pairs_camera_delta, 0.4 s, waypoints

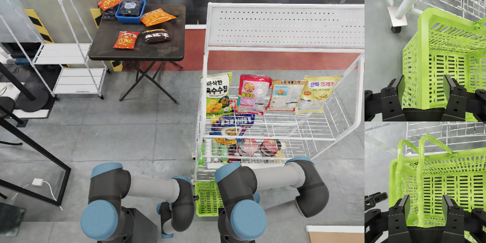R 308 494 1441, -36 20 91, 93 18 32, 42. L 88 576 1570, 47 13 87, 86 -28 -42, 49. Camera 1853, -1 -52 -85

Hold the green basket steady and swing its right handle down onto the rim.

R: position x=-4 y=+3 z=+5 rotation rx=-0.1 ry=+0.2 rz=-0.8 grip=-1 | L: position x=+8 y=+7 z=+12 rotation rx=-0.3 ry=-0.2 rz=+0.2 grip=+1
